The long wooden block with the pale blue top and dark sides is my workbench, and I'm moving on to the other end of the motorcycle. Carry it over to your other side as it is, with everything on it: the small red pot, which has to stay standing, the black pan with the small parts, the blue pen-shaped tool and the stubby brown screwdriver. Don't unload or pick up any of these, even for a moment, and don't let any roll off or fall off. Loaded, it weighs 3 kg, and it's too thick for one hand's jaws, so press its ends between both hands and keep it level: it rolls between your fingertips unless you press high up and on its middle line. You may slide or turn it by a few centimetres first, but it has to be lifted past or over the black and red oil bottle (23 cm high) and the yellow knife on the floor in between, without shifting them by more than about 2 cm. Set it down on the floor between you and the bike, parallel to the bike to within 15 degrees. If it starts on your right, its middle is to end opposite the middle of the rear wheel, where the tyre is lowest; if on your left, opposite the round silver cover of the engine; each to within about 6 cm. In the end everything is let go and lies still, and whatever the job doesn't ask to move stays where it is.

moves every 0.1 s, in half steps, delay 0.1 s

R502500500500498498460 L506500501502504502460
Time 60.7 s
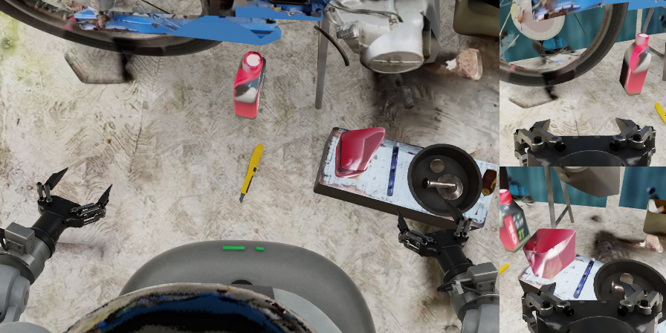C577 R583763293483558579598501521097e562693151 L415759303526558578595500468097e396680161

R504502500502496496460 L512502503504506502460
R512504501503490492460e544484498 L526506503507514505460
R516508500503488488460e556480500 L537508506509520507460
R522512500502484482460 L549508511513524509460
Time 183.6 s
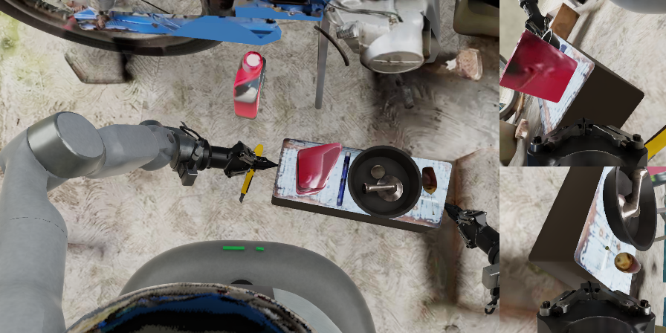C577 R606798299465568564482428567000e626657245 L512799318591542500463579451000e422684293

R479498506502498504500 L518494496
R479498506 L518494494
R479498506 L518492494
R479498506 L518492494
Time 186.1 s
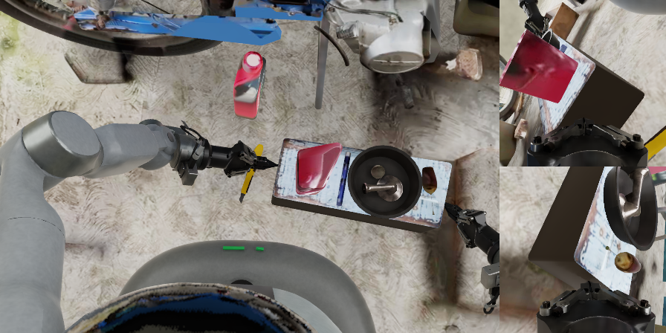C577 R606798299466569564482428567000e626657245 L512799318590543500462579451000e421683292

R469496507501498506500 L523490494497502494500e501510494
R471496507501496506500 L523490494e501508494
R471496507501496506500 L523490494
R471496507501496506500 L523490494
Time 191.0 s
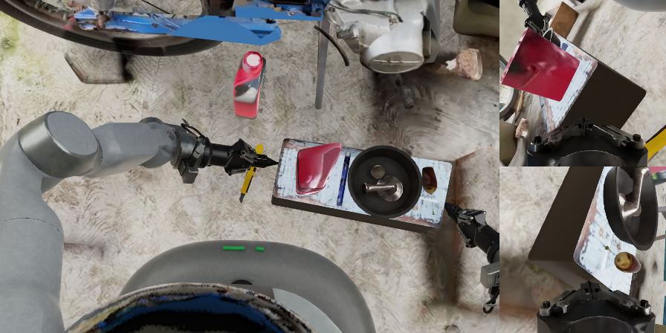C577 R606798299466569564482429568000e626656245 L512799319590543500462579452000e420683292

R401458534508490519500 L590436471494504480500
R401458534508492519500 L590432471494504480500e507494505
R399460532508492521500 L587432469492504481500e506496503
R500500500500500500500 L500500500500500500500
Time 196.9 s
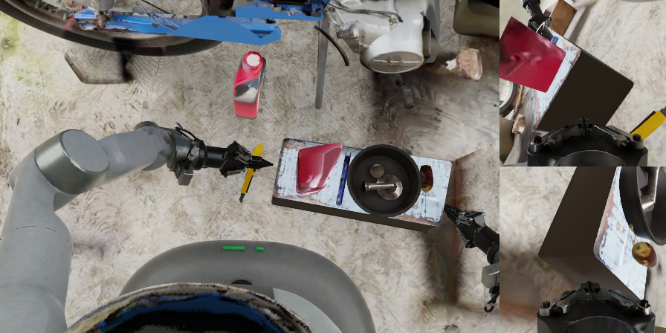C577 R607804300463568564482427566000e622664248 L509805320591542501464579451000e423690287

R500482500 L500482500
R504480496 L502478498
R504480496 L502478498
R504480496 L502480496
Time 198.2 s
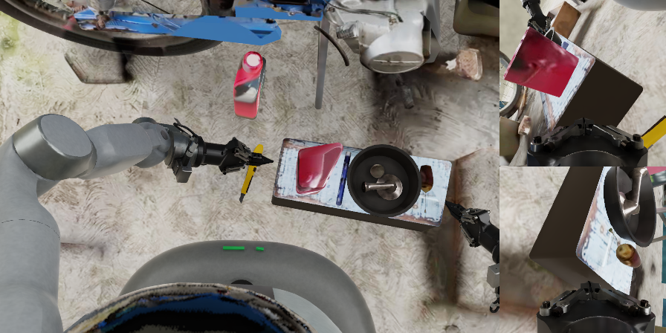C577 R607798300463567564482427566000e625658245 L509798320591542501464580451000e418684291

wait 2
R494500505500500498500 L510500497498498500500
R491500507500502496500 L520502494
R480498506 L527496489
R474496505500500504500 L529492489498502498500
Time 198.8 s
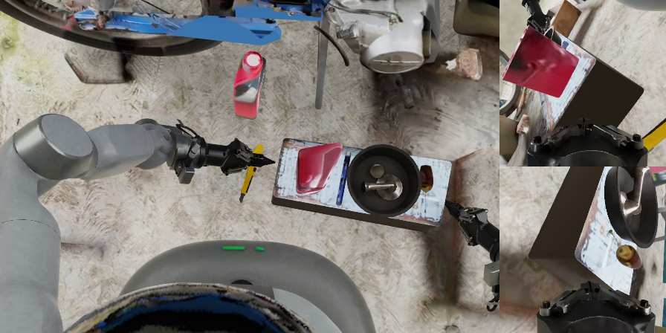C577 R607798300465568564481428567000e626657246 L511799319590543502464579450000e419684291

R472496505 L523492490
R469496507501496506500 L523490492500502496500
R470502505501496506500 L521496492
R470508505501496506500 L521500494
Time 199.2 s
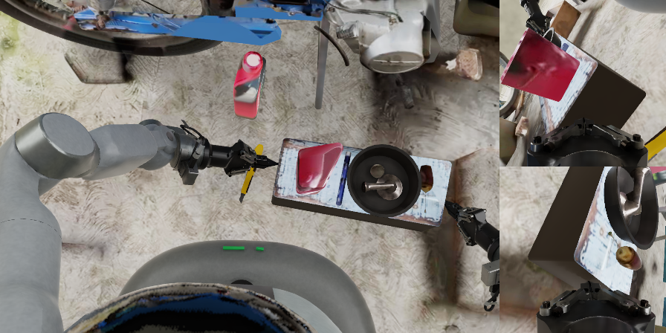C577 R606798300465569564481428567000e626657246 L512799319590543501463579450000e419684291

R471512507501498506500 L521506494
R500500500500500500500 L500500500500500500500
R500500500 L500500500
L508490497
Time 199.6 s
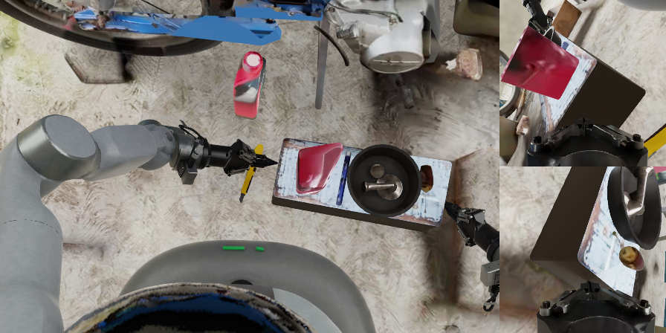C577 R606799300465569564481428567000e625658246 L512799319590543502464579450000e420685291

R496502500 L510488495
R496500502 L504492500e500498500
R496500502 L504498498
R496500502 L504498498
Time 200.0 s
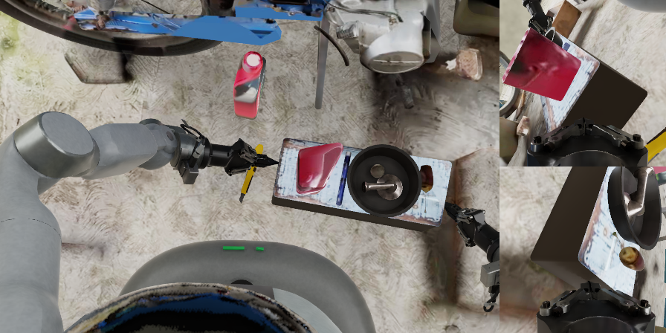C577 R606799300465569564481428567000e625658246 L513798319590543502463579450000e419683292

R510500499 L492498499
R522500496 L482498502
R528504495 L478504504
R527506493 L480508504
R516510496 L488516501
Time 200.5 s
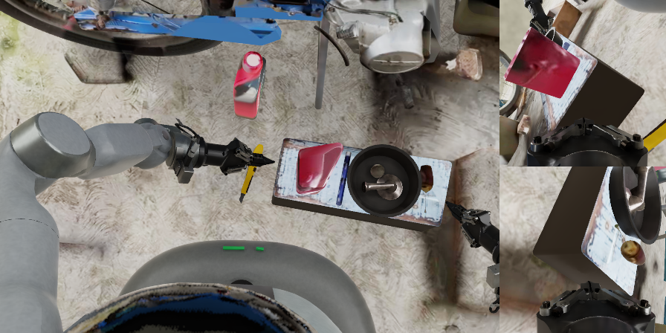C577 R609800299464568564481428567000e625659246 L510798320590543502464579450000e418684291

R508512499 L494520499500502498500
R502512502 L500518498
R502508502 L498514500
R502508502 L498512500
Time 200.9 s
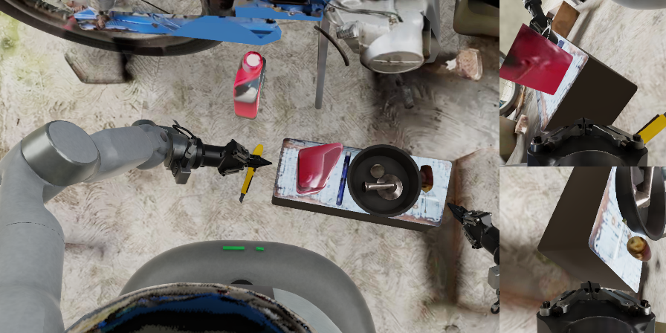C577 R610802299465568564481428567000e624662246 L508801320591542501464579450000e420687289

R502510500 L500514498
R502510500500500502500 L500514498
R504506500 L500510500
R504506502 L500508500
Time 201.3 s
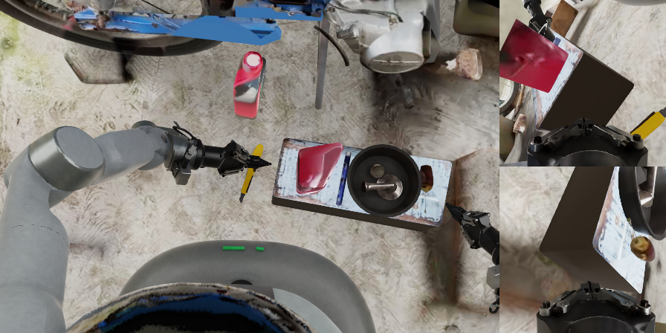C577 R610804299464568564482428567000e623664247 L508804320591542501464579450000e422690288

R504502502 L502504498
hold
hold
hold
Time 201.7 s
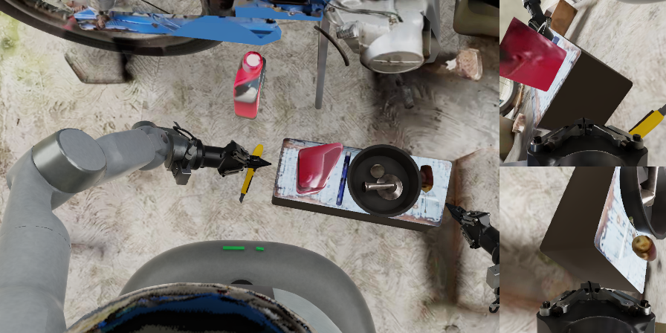C577 R610804300464568564482428567000e623664247 L508804320591542501464579450000e422690288

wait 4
R496498498 L502498500
R490496499 L506498501
R486498499 L508496501
R488498499 L510494501
R490496499 L510492501
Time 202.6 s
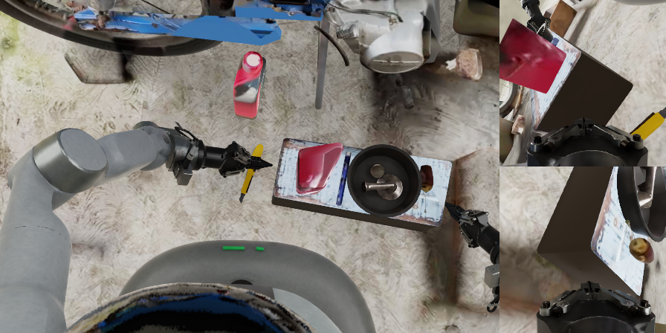C577 R609803300464568564482427566000e623663247 L509804319591542500464579451000e423690288

R492496499 L508492501
R496498496 L504494502
R498500496 L500496504
hold
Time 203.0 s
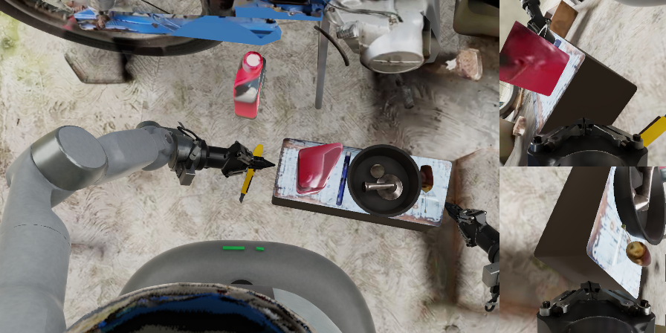C577 R608802300464568564482427566000e623662247 L511803319591542500464579451000e423689288

hold
hold
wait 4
R494500501 L506500499
R490500503 L510500499
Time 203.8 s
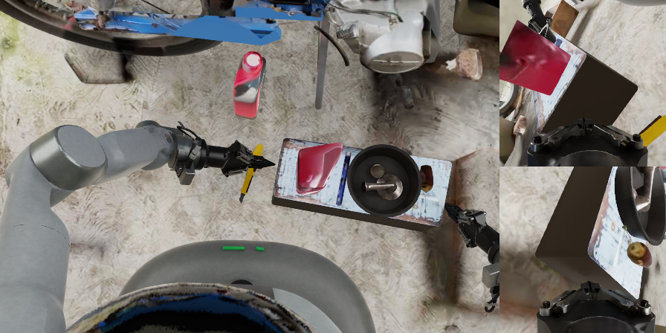C577 R608803300464568564482428567000e623662247 L511803319591542501464579450000e422689289

R482498504 L518496494
R479496506 L521492492
R477492506500498504500 L523488490500500496500
R473490507501498506500 L521486490
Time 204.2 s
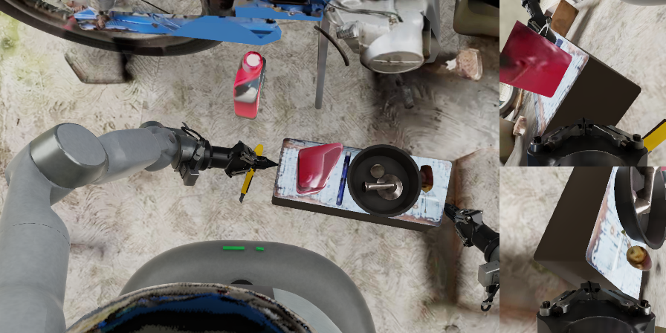C577 R606802300465569564481428567000e624661247 L513803319590543501463579451000e422688289

R473492507503498506500 L523486490
R473490507503498506500 L521484490
R475488509503498506500 L521480490497502494500
R475486509501498506500 L521478490497502494500
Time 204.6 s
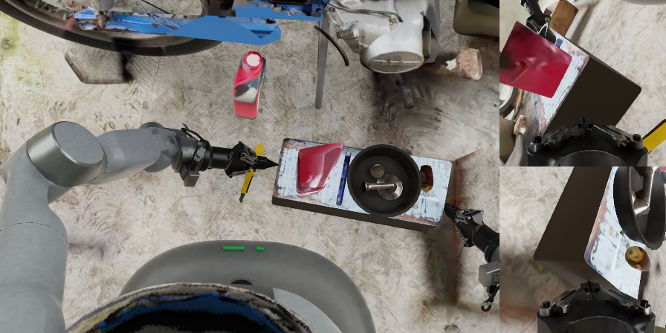C577 R606802300465569564481428567000e624661247 L512802319590543502463579451000e422688290

R475484509501498506500 L521476492497502494500
R475482509503498506500 L521478492497502494500
R475484509503498506500 L521478492
R475486509503498506500 L521478492
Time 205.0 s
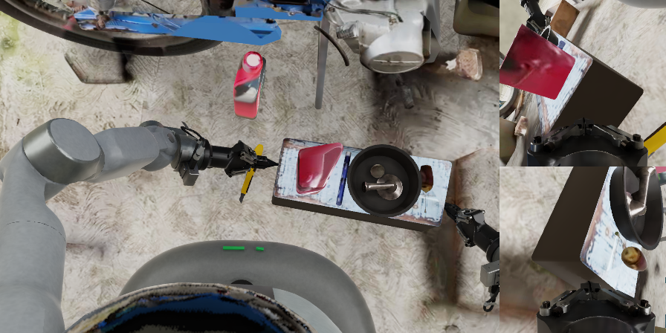C577 R606800300465569563481428567000e625659246 L512801319590543501463579451000e421686290

R475488509503498506500 L521480492
R475490511503498506500 L521482492
R475492511503498506500 L521484492
R475492511 L521486492
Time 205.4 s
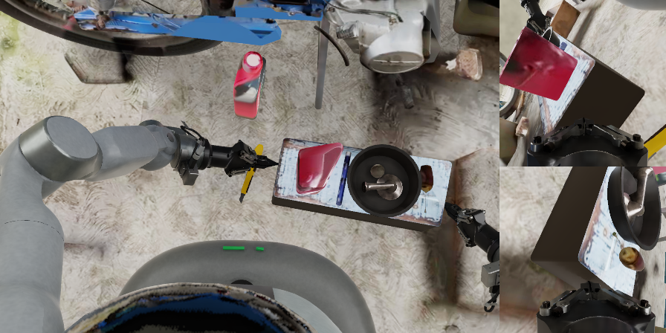C577 R606799300465569564481428567000e625658246 L512800319590543501463579451000e420685291

R475492511 L521486492
R475492511 L521486492
R475492511 L521486492
R475492511 L521486492
R475492511 L521486492
R475492511 L521486492
R475492511 L521486492
R475492511 L521486492
R475492511 L521486492
R475492511 L521486492
R473490511503498506500 L523484492
R471486511503498506500 L523480492
R473484511503498506500 L523478492497500494500
R473484511503498506500 L523476492497500494500
R473488511503498506500 L523480492497502494500
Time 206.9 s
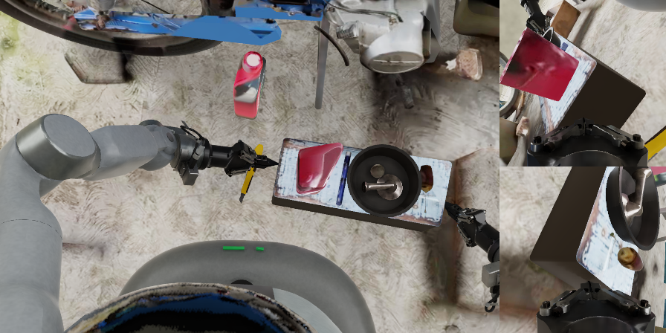C577 R606798300465569563481428567000e626657246 L512799319590543501463579451000e419684291

R471490511503498506500 L523482494497502494500
R473490511503498506500 L523484494499502494500
R473490511503498508500 L523484494499502494500
R473492511503498508500 L523484494499502494500
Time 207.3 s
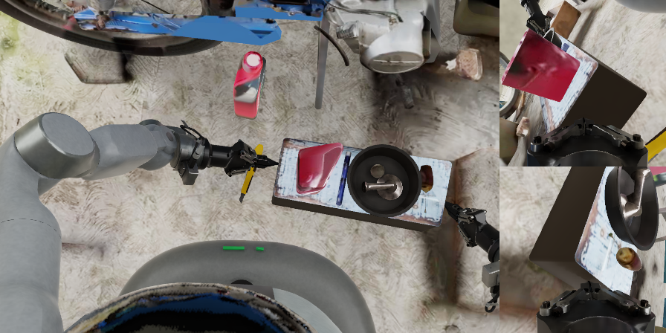C577 R606798300465569564481428567000e626656245 L512799319590543501463579451000e419684292

R473492511503498506500 L523484494499502494500
R473492513503498506500 L523484494497500494500
R473492513503498506500 L523484494497500494500
R473492511503498506500 L523484494499502494500
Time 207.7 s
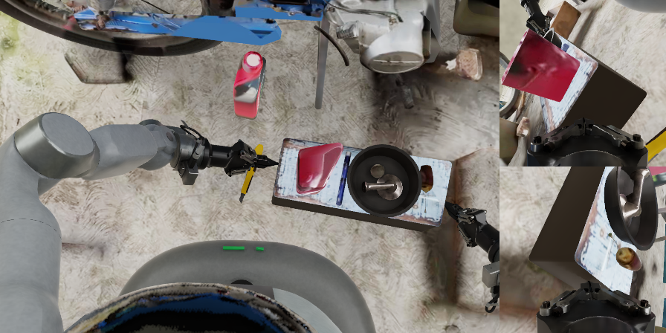C577 R606798300465569564481428567000e626656245 L512798319590543501463579451000e419684292

R473492511503498506500 L523484494499502494500
R473492513503498506500 L523484494
R473492513503498506500 L523486494
R473492511503498506500 L523486494
R473490511503498506500 L523482494
R473488511503498506500 L523480494
R473486513503498506500 L523478494
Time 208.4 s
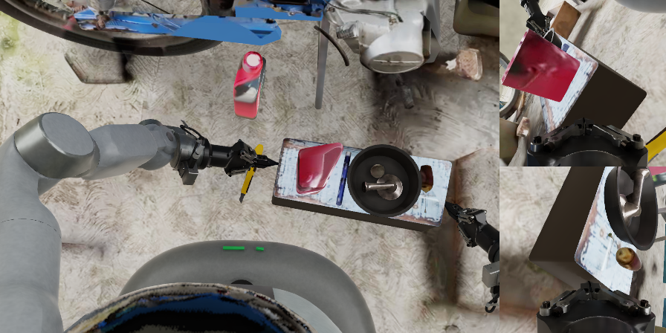C577 R606798300465569564481428567000e626656245 L512798319590543501463579451000e419684292

R473486513503498506500 L523476494497500494500
R473486511503498506500 L523478494497500494500
R471488511503498508500 L523482492497502494500
R473490511503498508500 L523484494499502494500
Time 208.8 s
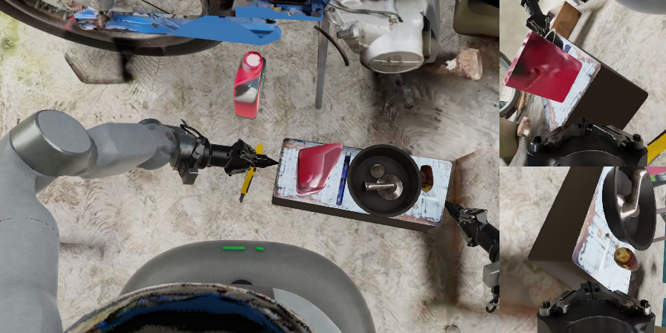C577 R606797300465569564481428567000e626655245 L512797319590543501463579451000e418683292

R473492513503498506500 L523484494499502494500
R473492513503498506500 L523484494499502494500
R473492511503498506500 L523484494497500494500
R471492511503498506500 L523484494497500494500
R471492513503498506500 L523484494499502494500
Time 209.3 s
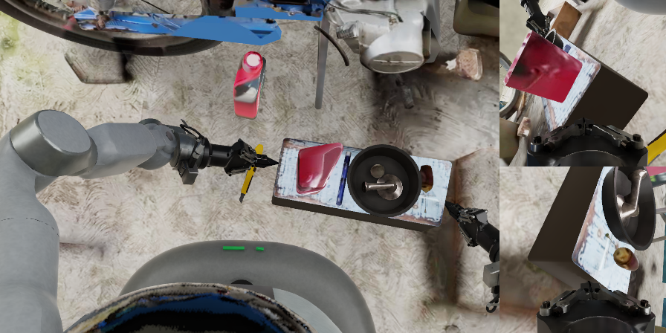C577 R606797300465569564481428567000e626655245 L512797319590543501463579451000e418683292

R473492513503498506500 L523484494499502494500
R473492511503498508500 L523484494499502494500
R473492511503498508500 L523484494497502494500
R473492513503498506500 L523484494497502494500
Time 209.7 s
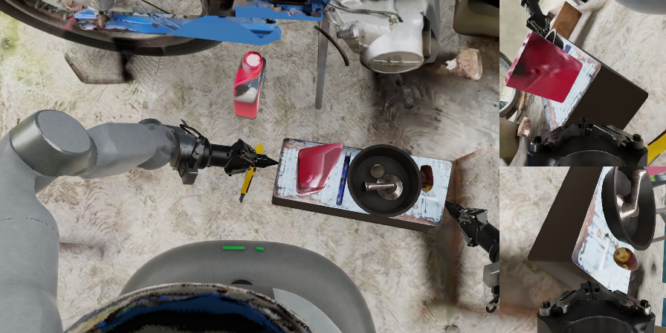C577 R606797300465569564481428567000e626655245 L512797319590543501463579451000e418683292

R473492513503498506500 L523486494
R473492513503498506500 L523486494
R473492513503498506500 L523486494
R473492513503498506500 L523486494
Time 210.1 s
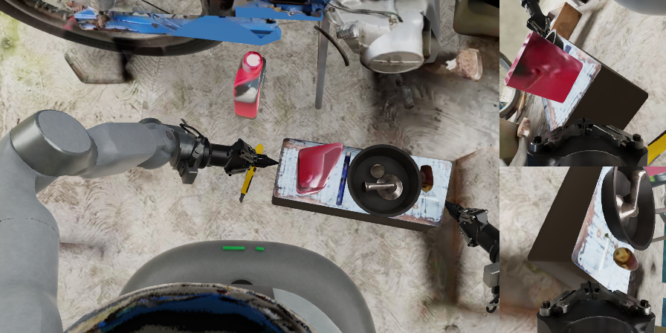C577 R606796300465569564481428567000e626655245 L512797319590543501463579451000e418683292

R463492512503496508500 L533482487499502494500
R453490513503496510500 L542480482499502492500
R443490516503496510500 L548476477497502490500
R433488517503494512500 L556472474495504488500
R427488517503494514500 L561470472495504488500
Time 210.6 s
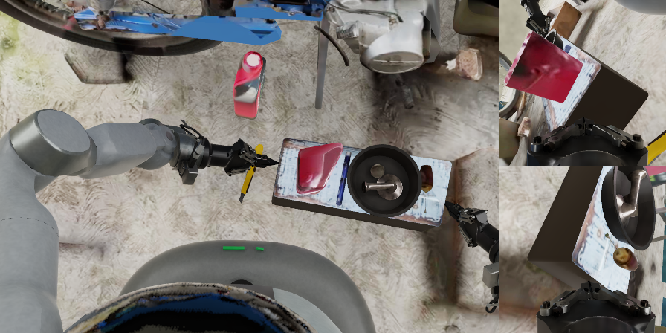C577 R606796300465569564481428567000e626655245 L512797319590543501463579451000e418682292

R420486520504492516500 L567468469495504486500
R418486520504492516500 L569466467495504486500
R414486521504492518500 L573466465495504486500
R412486521504492518500 L573466465495506486500
R412484521504492518500 L575464464495506486500
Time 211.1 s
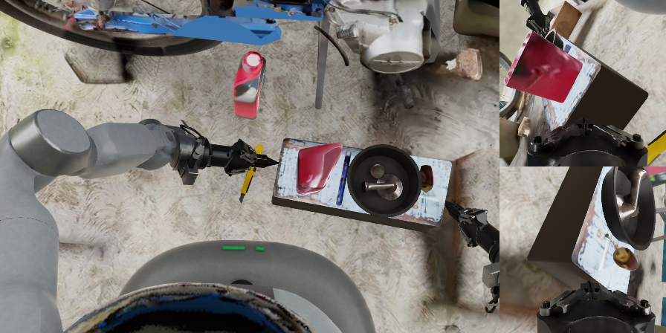C577 R606796300466569564481428567000e626655245 L512797319590543502463579451000e418682292

R412484521504492518500 L575464464494506484500
R410484521504492518500 L577464464494506484500
R408484521504492518500 L577464464493506487500
R408484521504492518500 L579464462493506487500
R406484522504490518500 L579462462493506487500e516510496
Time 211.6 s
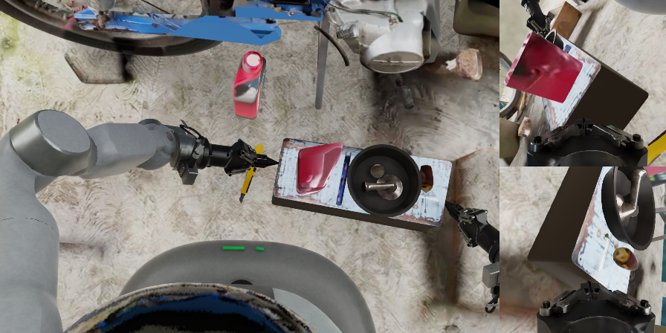C577 R606796300466569564481428567000e626655245 L512797319590543501463579451000e418683292

R406484522504490518500 L579462462494506484500e516512496
R404484522504490518500 L581462462494504484500
R404484522504490518500 L583462462492504485500
R402484522504490518500 L582462460492506485500
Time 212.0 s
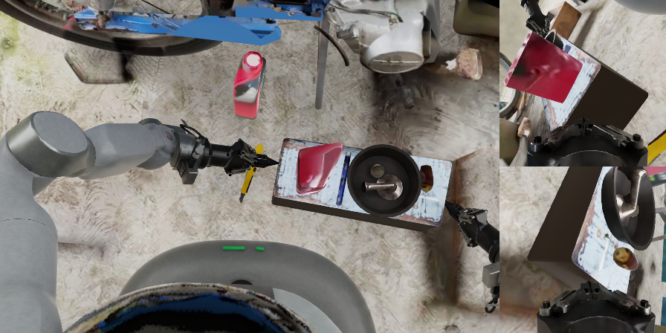C577 R606796300466569564481428567000e626655245 L512797319590543501463579451000e417683292

R402484522504490518500 L582460460492506485500
R400484522504490520500 L582460460492506485500
R400484522504490520500 L584460459492506485500
R398482522504490520500 L584460459492506485500
R396482523504490520500 L586460457492506485500
R396482523504490520500 L588458457492506485500
R394482523502490520500 L588458457492506485500
R394482523502490520500 L590458457492506485500
R392482523504490520500 L590458455492506483500
R392482523504490520500 L592458455492506483500
R390482523504490520500 L590456455492506483500
R390482523504490520500 L592456455492506483500
R388482523504490520500 L594456454492506483500
R388482523504490520500 L594456452492508483500
R386480524504490522500 L594454452492508483500
R384480524504490522500 L596454452492506483500e522512498
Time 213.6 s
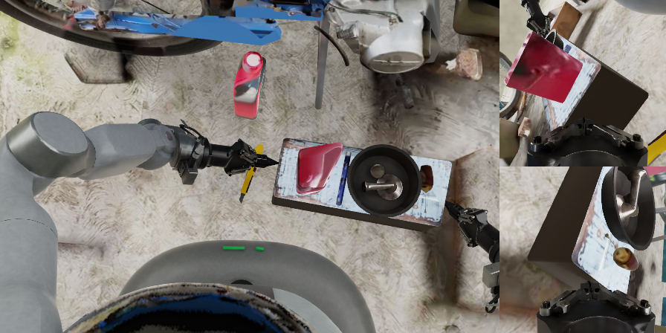C577 R606796300465569564481428567000e626655245 L512797319590543501463579451000e417683291

R384480524504490522500 L596454452492506483500e522512498
R382480524504490522500 L598454452492506483500
R380480524504488522500 L599454450492508483500
R380480524504488522500 L599452450492508483500
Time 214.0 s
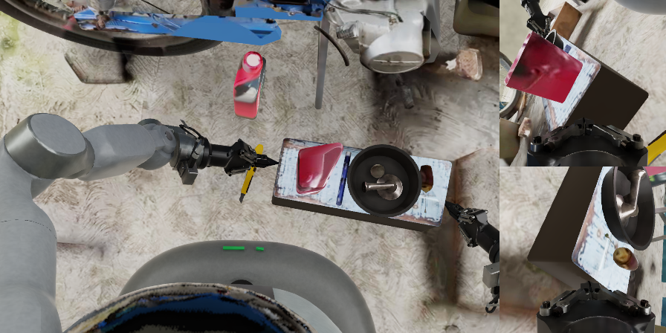C577 R606796300465568564481428567000e626655245 L512797319590543501463579451000e416684291

R378480524504490520500 L599452450490506483500
R378480524504490520500 L601452450490506483500
R376480525504490520500 L601452450492508483500
R374480527504490522500 L603452447492508483500
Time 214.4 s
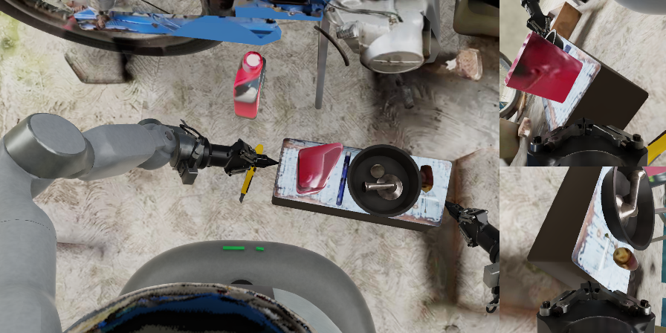C577 R606796300465568564481428567000e626656245 L512797319590543501463579451000e416684291

R374480527504488522500 L603450447492508483500
R374480525504490520500 L603450447492508483500
R374480525504490520500 L603452447492508481500
R374480527504490520500 L603452447490508481500
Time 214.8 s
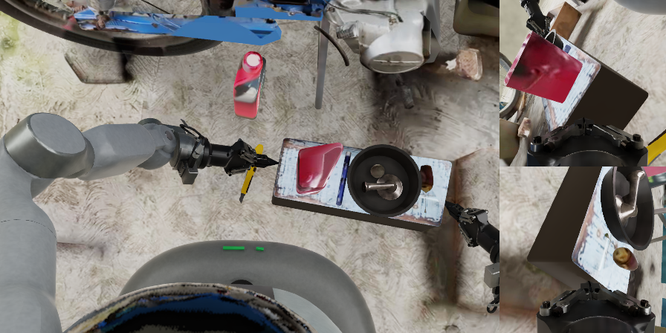C577 R606796300464568564482428567000e626656245 L512797319590543501463579451000e416684291

R374480525504490520500 L603450447490506481500
R386480524504490518500 L594456452492506485500
R398484522502492516500 L584460459492506485500
R411486519502492516500 L573464465495504486500
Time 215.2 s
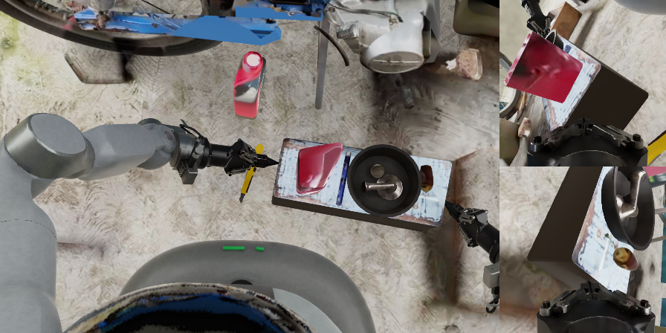C577 R606796300465568564481428567000e626656245 L512797319590543501463579451000e416684291

R425488516503494514500 L563468470495504488500
R425488516503494514500 L561468470495504488500
R435488515503494514500 L554472475495504488500
R445490512501494512500 L546474479495504490500
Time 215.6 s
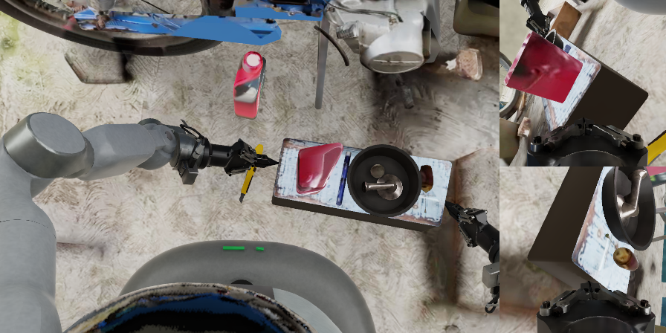C577 R606796300466569564481428567000e626655245 L512797319590543501463579451000e416683291

R451490511501496512500 L542476482497502490500
R453490511501496510500 L540478482497502490500
R457492510501496510500 L537480484497502492500
R463492510503496508500 L533482487497502492500
R469492507503496508500 L527482489497502494500
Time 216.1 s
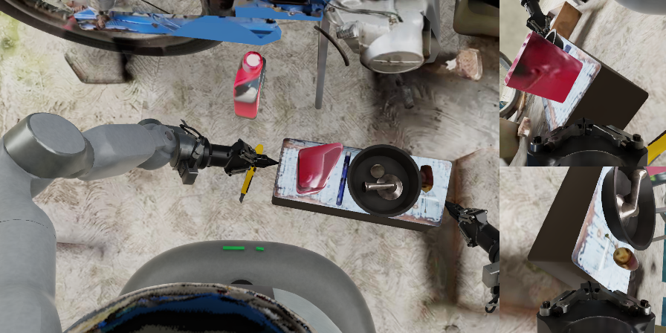C577 R606796300466569564481428567000e626655245 L512797319590543501463579451000e416683291

R473494507503496508500 L523484492497502494500
R475494507501498506500 L523486492497502494500
R475494509501498506500 L523486492497502494500
R475494509501498506500 L523486492499500494500
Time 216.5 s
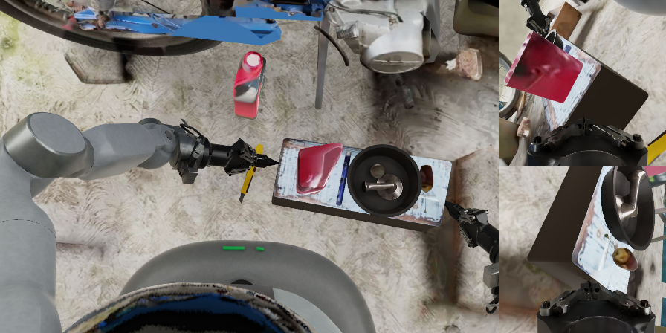C577 R606796300465568564481428567000e626655245 L512797319590543501463579451000e416683291

R475494507503498506500 L523486492499500494500
R475494507503498506500 L523486492499502494500
R475494509503498506500 L523486492497502494500
R475496509501498506500 L523486492497502494500
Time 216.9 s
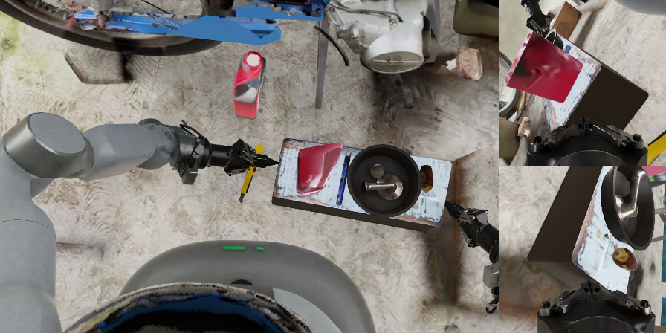C577 R606796300465568564481428567000e626655245 L512797319590543501463579451000e416683291

R475496509501498506500 L523486492
R475496509501496506500 L523486492
R475496509503496506500 L523486492
R475496509 L523486492
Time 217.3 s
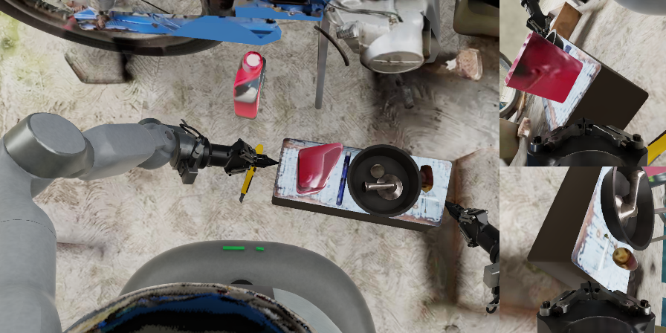C577 R606796300465568564481428567000e626655245 L512797319590543501463579451000e416684291

R475496509 L523486492
R475496509 L523486492
R475496509 L523486492
R475496509 L523486492
R475496509 L523486492
R488496503500498504500 L510490495500500496500
R500498498500500502500 L498494498
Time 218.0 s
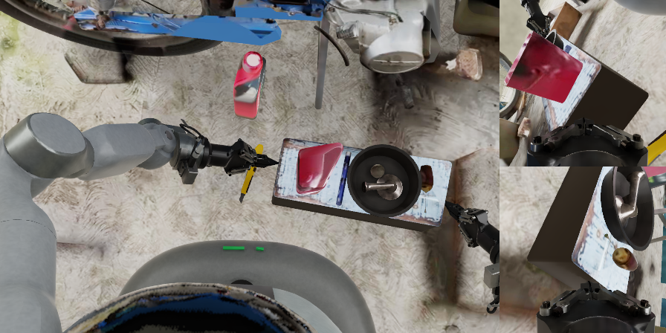C577 R606796300464568564481428567000e626655245 L512797319590543501463579451000e416684291

R506498495 L490496501500500498500
R512500495500500500500 L484502502
R514502495 L484504502500500502500
R514502497 L486504501502500502500
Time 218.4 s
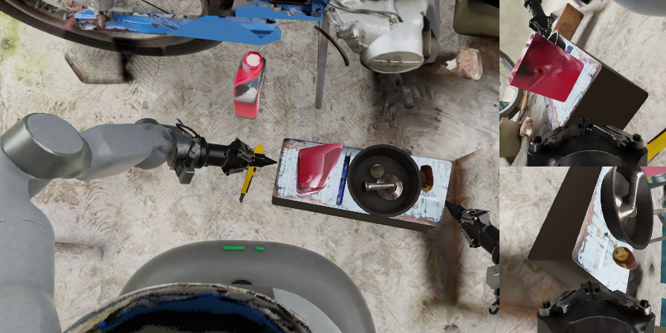C577 R607796299464568564481428566000e626655244 L511796319591542501464579451000e415683291

R512504497502498502500 L486504501506502499500
R510502499 L490504499
R504506502503496506500 L492510501510500497500
R501506506505496510500 L494510499513500493500
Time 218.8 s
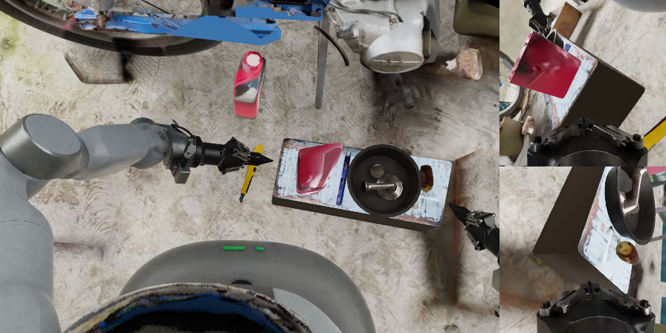C577 R609796298463567564482427566000e626657244 L509796320591541503465582454000e415684290

R502510504505496506500 L496512496514500495500
R501508506505496506500 L496512500514500497500
R499506506503496506500 L500506500510500497500
R501504506 L500506496
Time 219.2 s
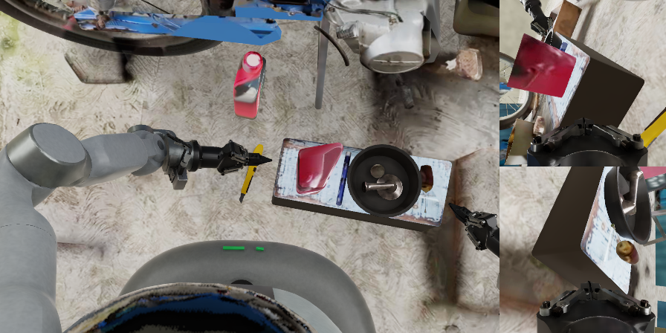C577 R610798298458563565484424563000e624662246 L508798320593536507469587462000e416687288

R499500506 L498504498
hold
L500502496
L501502494
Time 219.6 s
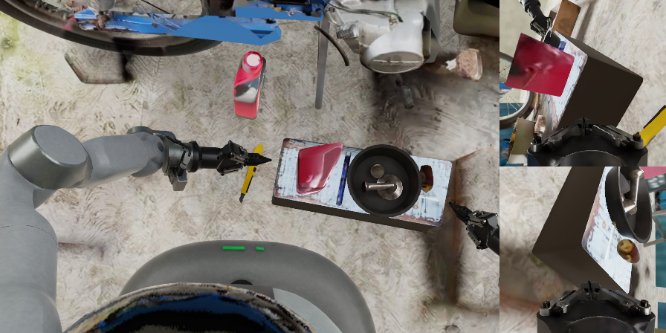C577 R610798299457563565484424563000e624663246 L508798321593536508469587463000e416688288

L499502494
L500502496
L500502496e510502503
L500502496
